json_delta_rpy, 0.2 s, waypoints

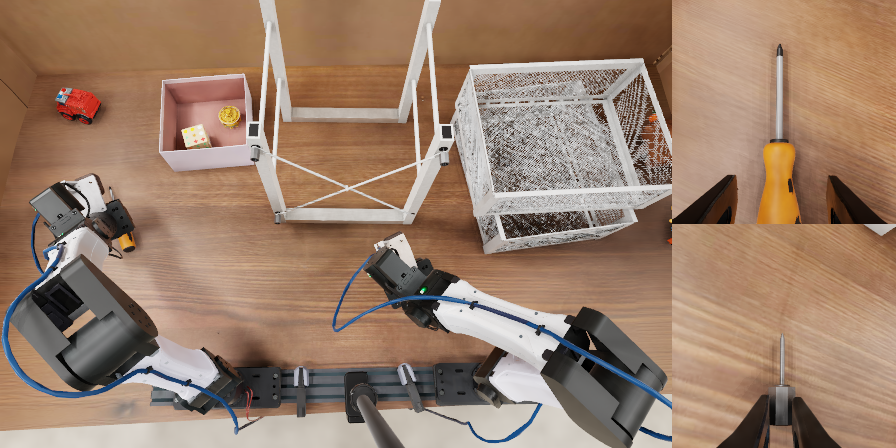R 215 -106 25, 45 -7 -89, 35 -90 25, 13. L 342 507 55, 53 24 -81, 42 -91 0, 44. Camera 19 47 893, 33 -1 -94, -2 -100 0

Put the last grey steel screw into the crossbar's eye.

{"right": {"position": {"x": 19.1, "y": -7.1, "z": 24.4}, "rotation": {"roll": -5.2, "pitch": -9.3, "yaw": -9.5}, "grip": 0.00}, "left": {"position": {"x": -0.1, "y": -0.2, "z": -0.1}, "grip": 0.47}}
